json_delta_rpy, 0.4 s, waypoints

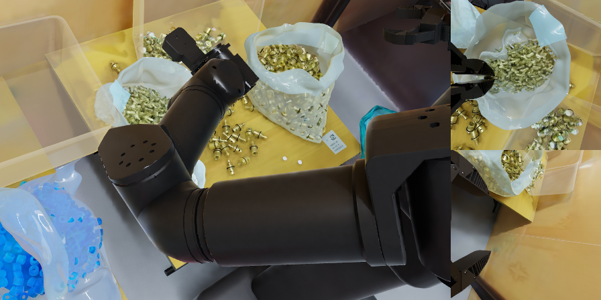R 376 -450 192, 77 29 -56, 36 -93 1, 94. L 419 126 79, 26 7 -96, 28 -96 0, 5. Camera 51 522 884, 26 -46 -85, -56 -79 25

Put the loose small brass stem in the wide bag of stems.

{"left": {"position": {"x": 8.6, "y": 5.7, "z": -20.4}, "rotation": {"roll": 0.5, "pitch": -0.2, "yaw": 2.3}, "grip": 0.00}}
